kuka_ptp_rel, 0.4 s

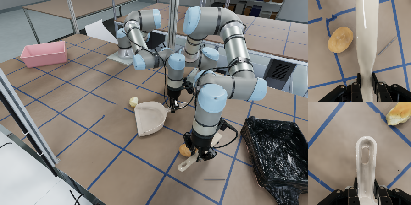R joints 138 -33 44 -101 -91 -84, 468 340 65, 0 0 -100, 74 67 0, 30. L joints -65 -129 -64 -75 90 -141, 733 575 139, 0 0 -100, 25 97 -1, 26. Camera 1158 643 763, -64 -40 -65, -53 85 0

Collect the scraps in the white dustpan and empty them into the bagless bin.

R: PTP_REL {A1 0.04, A2 -0.72, A3 -1.62, A4 2.24, A5 -0.14, A6 -0.52}
R: GRIP(0.0)
L: GRIP(0.0)
